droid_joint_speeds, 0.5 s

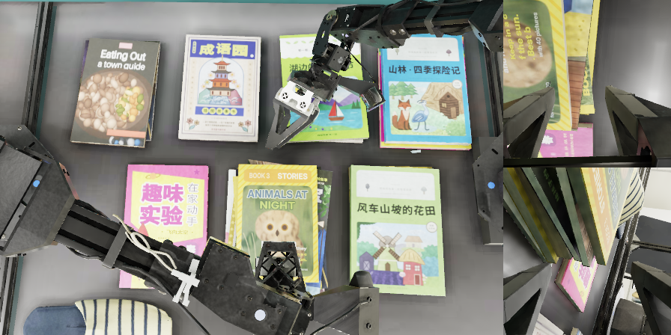R joints -35 33 15 -109 -78 -46, 66 -29 83, -81 45 -37, -31 20 93, 59. L joints -23 38 -28 7 82 -23, -176 -25 110, 12 -2 -99, -99 1 -12, 37. Camera -169 0 809, 25 2 -97, 2 -100 -2

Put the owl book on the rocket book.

[0.05, 0.07, -0.01, 0.08, 0.03, -0.04, 0.02, 0.01, 0.01, 0.00, -0.01, -0.02, 0.00, 0.41]
